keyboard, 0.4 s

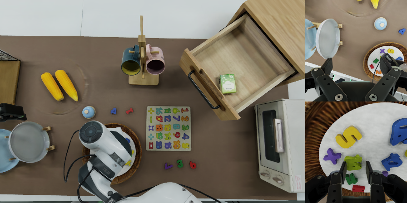R -223 822 -100, -12 96 -25, 87 -2 -49, 40. L -433 504 10, -1 100 -10, 94 4 34, 87. Camera 859, 0 99 15, 100 0 0

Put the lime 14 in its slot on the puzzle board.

R> x1
